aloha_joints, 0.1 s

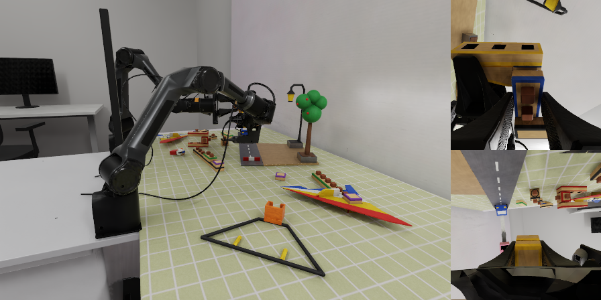R joints 18 129 -98 81 61 74, 452 46 140, 14 93 -33, -98 16 6, 31. L joints -35 99 -44 -17 -54 -101, 411 48 212, 91 -41 2, 12 31 94, 31. Camera 32 -842 319, 35 89 -28, 93 -36 1
[-0.609, 1.723, -0.771, -0.299, -0.937, -1.767, 0.31, 0.313, 2.248, -1.707, 1.421, 1.062, 1.291, 0.31]

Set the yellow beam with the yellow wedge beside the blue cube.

[-0.599, 1.728, -0.781, -0.307, -0.934, -1.761, 0.00, 0.328, 2.243, -1.705, 1.411, 1.087, 1.285, 0.00]
